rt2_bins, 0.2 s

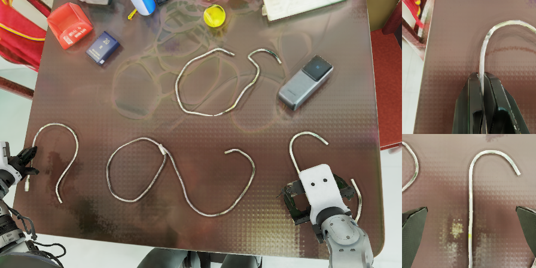R 237 -281 91, 59 25 -77, 38 -93 -1, 81. L 280 429 41, 76 2 -64, 5 -100 2, 4. Camera 179 -209 727, 23 23 -95, 9 -97 -22

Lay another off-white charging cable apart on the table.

0 128 128 128 128 128 128 0 127 128 119 128 128 128 255
